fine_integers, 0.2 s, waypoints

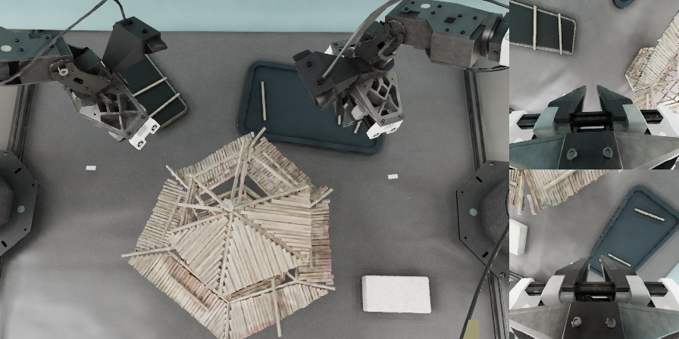R 142 -156 130, -20 18 -96, 90 42 -11, 17. L 110 179 124, -7 -22 -97, -60 -77 22, 18. Camera -149 -18 803, 28 0 -96, 3 -100 0
14164,-15591,12958,-15625,-24096,-652,1745,10996,17921,12413,27567,-9286,-10,1810

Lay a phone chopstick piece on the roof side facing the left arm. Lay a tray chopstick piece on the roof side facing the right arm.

17336,-18835,10111,-11139,-28183,-736,1832,16569,17298,9528,28472,-11011,144,1854
